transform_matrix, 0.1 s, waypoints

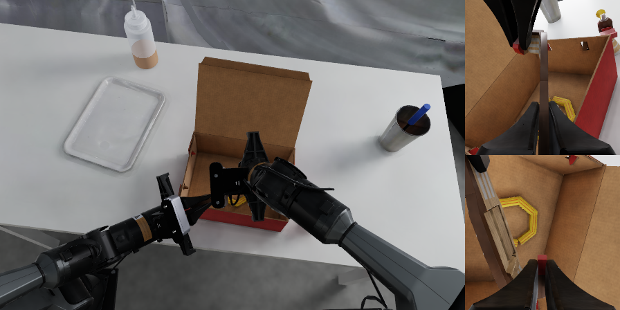R 266 -9 185, 41 19 -89, 87 21 45, 6. L 205 66 154, 61 -71 -35, -78 -45 -44, 7. Camera -2 14 851, 42 2 -91, 14 -99 5
right matrix: -0.271 0.869 0.413 0.266 0.959 0.208 0.192 -0.009 0.081 0.448 -0.890 0.185; gripper: 0.006
left matrix: -0.159 -0.777 0.610 0.205 -0.543 -0.447 -0.711 0.066 0.825 -0.444 -0.350 0.154; gripper: 0.007

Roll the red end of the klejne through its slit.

right matrix: -0.410 0.818 0.404 0.262 0.912 0.373 0.170 -0.008 -0.011 0.438 -0.899 0.178; gripper: 0.001
left matrix: -0.149 -0.778 0.611 0.207 -0.536 -0.456 -0.711 0.066 0.831 -0.433 -0.349 0.154; gripper: 0.000
